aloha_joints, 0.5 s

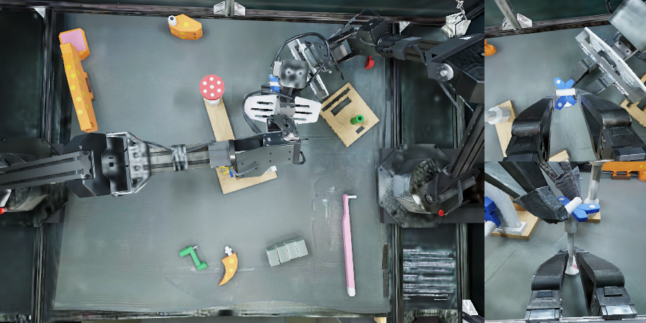R joints -62 35 24 81 77 -147, 226 -112 41, -48 83 -28, 87 49 -3, 6. L joints 7 55 -55 -136 -84 97, 216 -105 109, 71 -3 -71, -6 -100 -2, 25. Camera 10 10 846, 5 -6 -100, 1 -100 6
[0.131, 0.960, -0.963, -2.367, -1.473, 1.699, 0.39, -1.088, 0.611, 0.426, 1.415, 1.340, -2.572, 0.10]

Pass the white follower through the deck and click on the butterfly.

[0.131, 0.961, -0.999, -2.352, -1.497, 1.724, 0.00, -1.089, 0.617, 0.426, 1.402, 1.333, -2.571, 0.00]
